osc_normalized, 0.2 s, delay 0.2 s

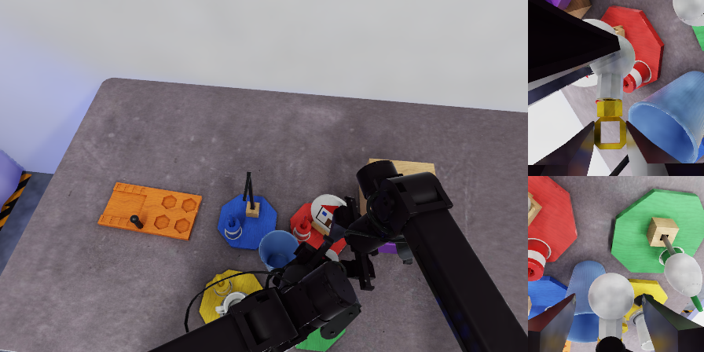R 369 -107 141, -12 39 -92, -99 -13 7, 56. L 357 -50 165, 73 -13 -67, -56 46 -69, 25. Camera 152 -4 782, 51 7 -86, 12 -99 -1

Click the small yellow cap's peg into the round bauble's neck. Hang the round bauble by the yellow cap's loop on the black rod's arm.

[-0.068, -0.139, 0.045, -0.037, -0.267, 0.212, -0.25, 0.029, 0.119, 0.113, 0.224, -0.070, -0.168, 0.67]
